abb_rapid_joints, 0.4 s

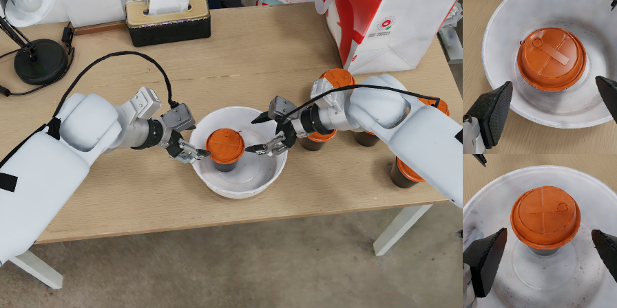R joints 31 48 -67 72 66 -25 -43, 638 -52 152, 25 72 -65, 94 -34 -1, 67. L joints -47 -54 89 -73 -78 26 42, 638 59 157, 23 -61 -76, -94 -35 0, 67. Camera 175 54 1004, 44 -6 -89, -13 -99 0
T_ROB_R: MoveAbsJ [30.6,47.8,-67.5,72.4,65.6,-24.9,-43.1], vmax, fine, tool0;
T_ROB_R: g_MoveTo 67.4;
T_ROB_L: MoveAbsJ [-47.4,-53.7,89.2,-72.7,-77.6,26.0,42.3], vmax, fine, tool0;
T_ROB_L: g_MoveTo 67.2;

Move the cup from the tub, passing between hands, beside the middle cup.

T_ROB_R: MoveAbsJ [33.0,46.8,-69.1,73.7,67.0,-24.5,-42.8], vmax, fine, tool0;
T_ROB_R: g_MoveTo 97.3;
T_ROB_L: MoveAbsJ [-49.7,-52.7,91.4,-74.3,-78.7,25.4,42.3], vmax, fine, tool0;
T_ROB_L: g_MoveTo 97.6;
